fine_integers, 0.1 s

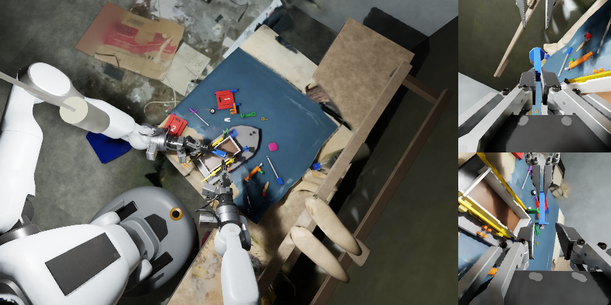R 487 31 194, 42 72 -55, 45 36 82, 31. L 492 99 159, 68 -73 -5, -44 -36 -82, 9. Camera 463 -40 1087, 8 11 -99, 81 -59 0
48733,3065,19427,9526,24648,14099,3149,49213,9944,15901,-13834,17193,-20892,914

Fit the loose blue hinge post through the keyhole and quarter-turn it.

48070,1719,19504,11907,24216,14462,6004,49592,10420,17663,-14888,18067,-19221,0
